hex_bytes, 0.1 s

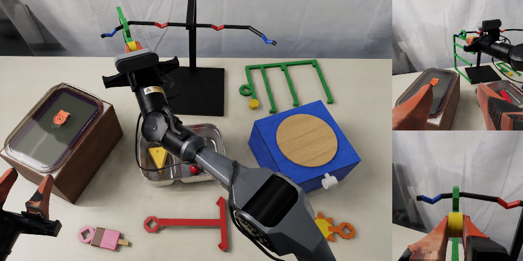R -137 568 540, -34 0 94, 94 0 34, 16. L -273 529 214, 19 17 97, 98 2 -20, 56. Camera 849, 0 86 50, 100 0 0

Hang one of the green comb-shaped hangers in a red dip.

80A81D8067D48047F9FE3800800800800800800734
